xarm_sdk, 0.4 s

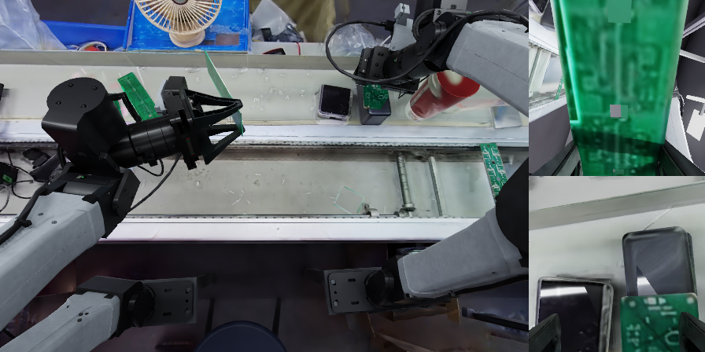R 432 -261 203, 45 7 -89, -14 -98 -15, 74. L 272 34 327, 31 -95 -10, 32 1 95, 46. Camera 65 10 684, 30 -5 -95, -5 -100 3
right.set_servo_cartesian([431.8, -260.8, 203.4, -170.7, -25.6, -12.0])
right.set_gripper_position(642)
left.set_servo_cartesian([272.1, 33.8, 326.5, 95.8, 17.6, 20.0])
left.set_gripper_position(395)

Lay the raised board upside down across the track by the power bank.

right.set_servo_cartesian([460.0, -189.1, 220.2, -145.0, -26.3, -28.6])
right.set_gripper_position(646)
left.set_servo_cartesian([272.0, 33.8, 326.7, 95.7, 17.6, 20.0])
left.set_gripper_position(303)
